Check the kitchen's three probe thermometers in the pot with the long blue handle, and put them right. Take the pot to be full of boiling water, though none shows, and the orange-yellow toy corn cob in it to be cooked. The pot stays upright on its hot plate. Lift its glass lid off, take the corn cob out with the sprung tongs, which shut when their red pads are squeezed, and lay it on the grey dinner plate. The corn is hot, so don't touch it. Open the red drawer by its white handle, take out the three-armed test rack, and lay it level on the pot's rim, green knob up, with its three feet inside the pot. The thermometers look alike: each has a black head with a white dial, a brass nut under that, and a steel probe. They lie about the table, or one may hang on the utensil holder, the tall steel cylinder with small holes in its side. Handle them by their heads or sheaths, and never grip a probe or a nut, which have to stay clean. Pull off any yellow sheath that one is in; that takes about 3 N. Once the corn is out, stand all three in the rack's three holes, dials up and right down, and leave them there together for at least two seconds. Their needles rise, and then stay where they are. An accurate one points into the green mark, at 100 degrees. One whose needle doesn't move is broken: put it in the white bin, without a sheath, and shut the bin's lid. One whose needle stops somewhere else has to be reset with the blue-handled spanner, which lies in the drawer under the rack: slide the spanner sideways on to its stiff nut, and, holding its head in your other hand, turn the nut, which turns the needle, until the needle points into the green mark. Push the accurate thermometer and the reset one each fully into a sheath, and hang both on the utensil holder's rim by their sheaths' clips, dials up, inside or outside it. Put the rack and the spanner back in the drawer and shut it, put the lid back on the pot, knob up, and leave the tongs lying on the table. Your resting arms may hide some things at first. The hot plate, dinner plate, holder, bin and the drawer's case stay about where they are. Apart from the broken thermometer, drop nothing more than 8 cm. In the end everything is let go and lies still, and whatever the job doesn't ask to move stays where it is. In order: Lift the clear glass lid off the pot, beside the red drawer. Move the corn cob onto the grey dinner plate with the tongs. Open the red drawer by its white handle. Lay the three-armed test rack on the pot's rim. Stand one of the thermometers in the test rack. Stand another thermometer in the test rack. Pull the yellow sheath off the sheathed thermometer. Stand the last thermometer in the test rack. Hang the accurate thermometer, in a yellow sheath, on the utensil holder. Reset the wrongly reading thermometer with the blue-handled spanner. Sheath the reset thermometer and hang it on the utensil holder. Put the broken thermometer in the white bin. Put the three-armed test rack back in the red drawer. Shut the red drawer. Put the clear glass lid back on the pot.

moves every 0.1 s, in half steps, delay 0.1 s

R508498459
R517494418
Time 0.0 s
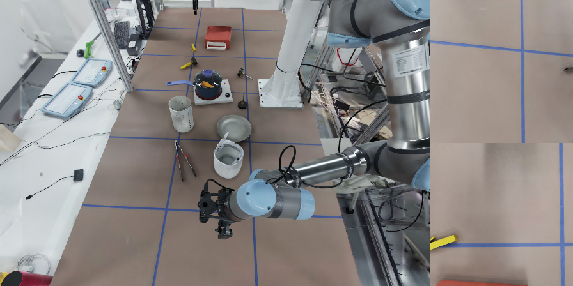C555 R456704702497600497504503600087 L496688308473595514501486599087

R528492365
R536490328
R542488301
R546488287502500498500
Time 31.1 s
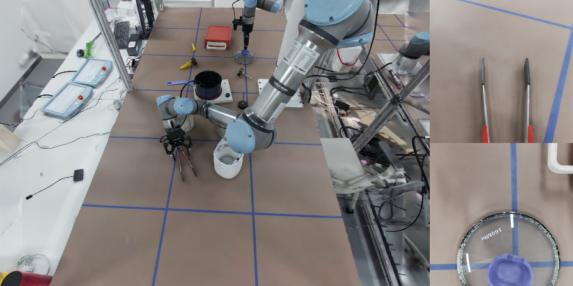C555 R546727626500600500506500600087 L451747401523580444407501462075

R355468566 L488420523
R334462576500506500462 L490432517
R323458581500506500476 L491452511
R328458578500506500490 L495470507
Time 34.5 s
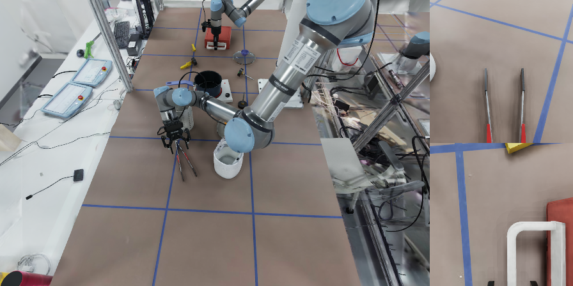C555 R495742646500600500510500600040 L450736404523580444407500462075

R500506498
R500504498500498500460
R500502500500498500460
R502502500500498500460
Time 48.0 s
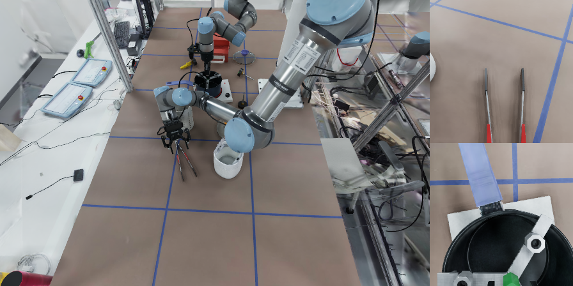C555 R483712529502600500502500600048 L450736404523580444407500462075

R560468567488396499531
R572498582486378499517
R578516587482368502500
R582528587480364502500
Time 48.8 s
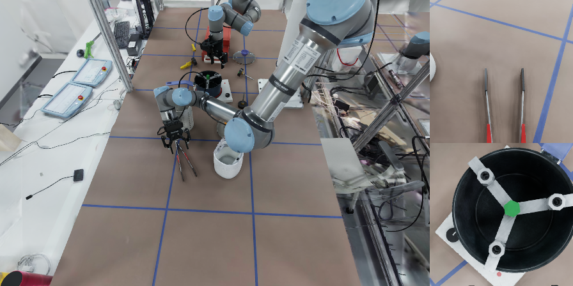C555 R500712548506599491417510554079 L450736404523580444407500462075

R589538588478360504500
R589538588478360504500
R587538588478360504500
R587538588478360504500
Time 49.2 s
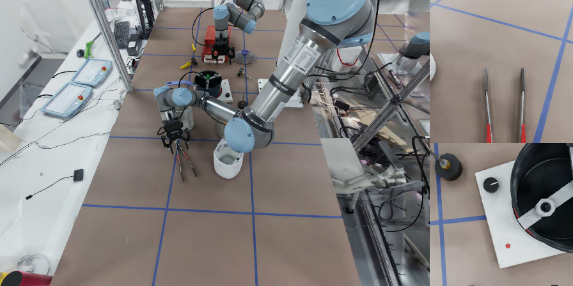C555 R510717558511599487401511498079 L450736404523580444407500462075

R587538588478360504500
R587538588478360502500
R588546586478364502500
R588552584478366502500
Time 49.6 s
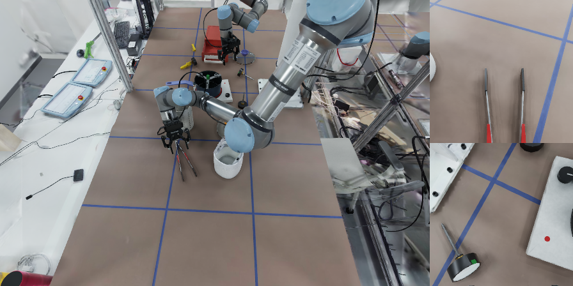C555 R520721569518598487418507443079 L450736404523580444407500462075

R578576563482394502500
R568596544486420501500
R549582526492450501500
R532562515496472500500
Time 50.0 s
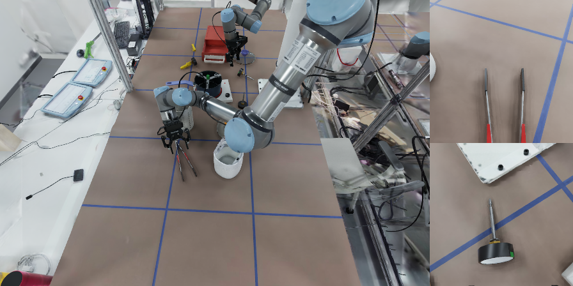C555 R529730576522597488449501414079 L450736404523580444407500462075

R517538508498486500500
R508520503498492500500
R504510502
R502506502
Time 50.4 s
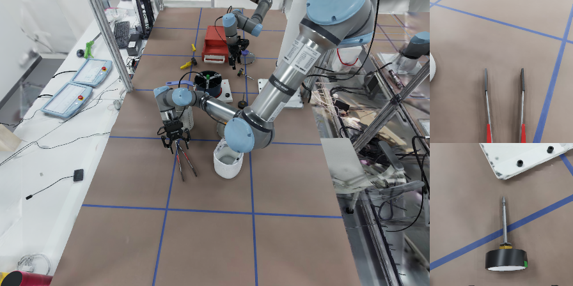C555 R531734576523597488454500411079 L450736404523580444407500462075

hold
hold
hold
hold
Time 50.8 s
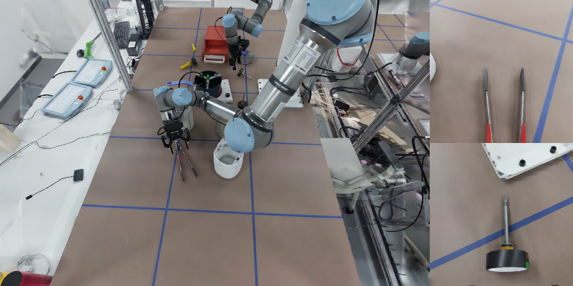C555 R532735577523597488455500411079 L450736404523580444407500462075

hold
R520514494
R539532486500498500500
R543546486
R541558486
R531552489
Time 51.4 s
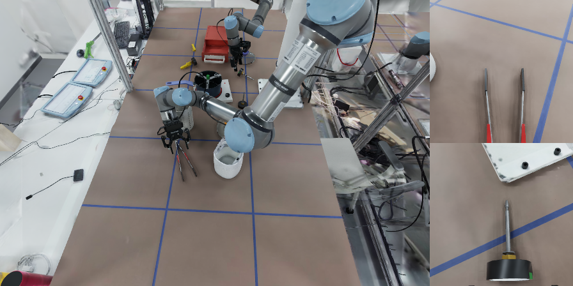C555 R535739575523597488456500410079 L450736404523580444407500462075

R521542492
R514532495
R508526495
R506518497
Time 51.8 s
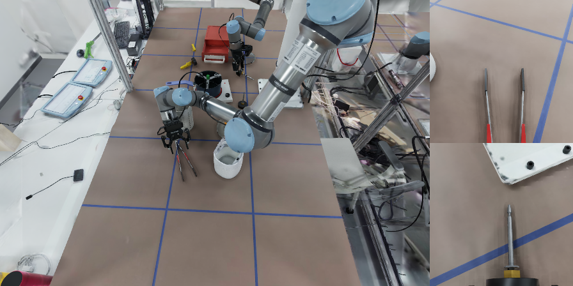C555 R538744574523597489456500410079 L450736404523580444407500462075

R502512498
R502506498
hold
R500500498500498500460
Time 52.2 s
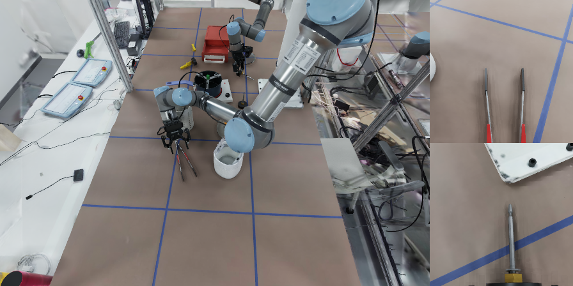C555 R538745574523597489456500410079 L450736404523580444407500462075

R500500498500498500460
R500500498500498500460
hold
R500500500500500500467
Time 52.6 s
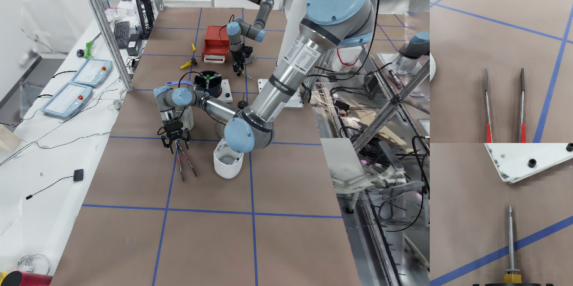C555 R538745574523597489457500410056 L450736404523580444407500462075

R500500500500500500481
R500500500500500500481
R500480500500500500481
R500462500
R489420491501496510490
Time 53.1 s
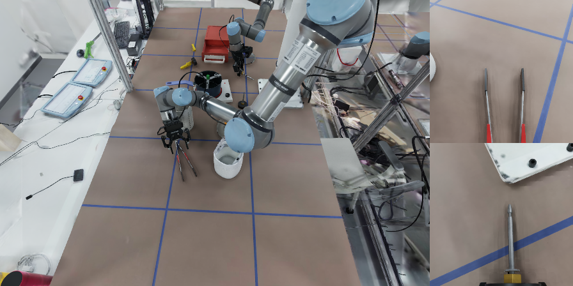C555 R538745574523597489457500410057 L450736404523580444407500462075

R476386482502494518490
R446362459504484542490
R422346437504474562490
R402340419505466578490
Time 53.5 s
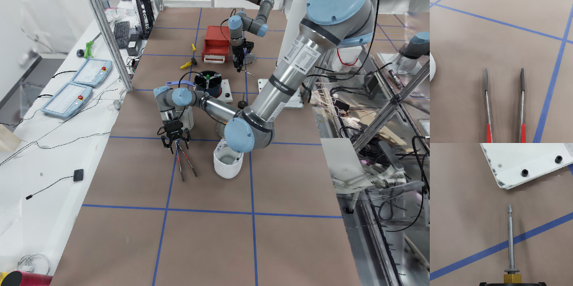C555 R535731571513599491461497408057 L450736404523580444407500462075

R391334408506462588490
R384332402507460594490
R382328398507460596490
R380328397507458598490
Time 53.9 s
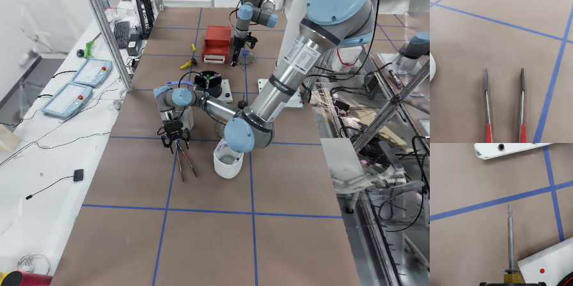C555 R521713560478597493479488403057 L450736404523580444407500462075

R380326395507458598490
R375336391509456602490
R373344387510456608490
R380394393514460605490
